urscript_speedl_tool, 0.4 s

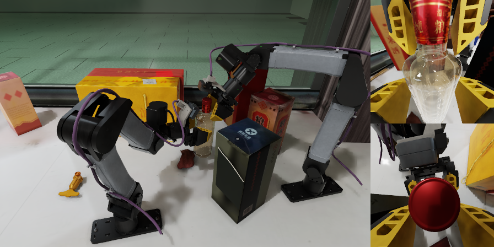R 87 387 673, -62 77 -15, -19 4 98, 58. L 67 440 667, 93 9 35, 35 1 -94, 67. Camera 619, 0 54 84, 100 0 0

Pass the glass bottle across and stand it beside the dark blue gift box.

speedl(in_tool([0.003, 0.000, -0.002, -0.01, 0.01, -0.01]), a=5) # right
rq_move(255) # right
speedl(in_tool([-0.024, 0.000, -0.001, 0.01, -0.10, -0.11]), a=5) # left
rq_move(99) # left
